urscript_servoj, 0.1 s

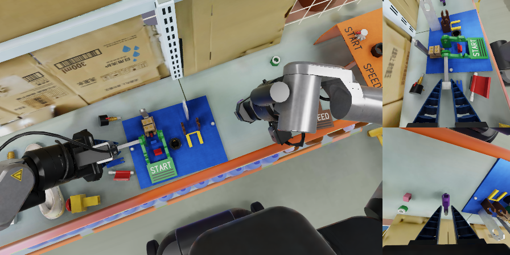R joints -55 -74 39 -129 -75 89 141, 361 -196 62, 25 7 -97, -26 97 1, 24. L joints -62 88 -68 -109 -52 -45 -11, 361 171 46, 11 -65 -76, -98 3 -17, 20. Camera 205 11 846, 18 -6 -98, -33 -94 0
servoj([-0.9623, -1.2847, 0.6777, -2.2457, -1.3009, 1.5469, 2.4633]) # right
rq_move(195) # right
servoj([-1.0899, 1.5336, -1.1856, -1.9028, -0.9057, -0.7807, -0.1840]) # left
rq_move(205) # left

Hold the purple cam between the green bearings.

servoj([-0.9537, -1.2803, 0.6857, -2.2382, -1.2927, 1.5414, 2.4588]) # right
rq_move(203) # right
rq_move(255) # left
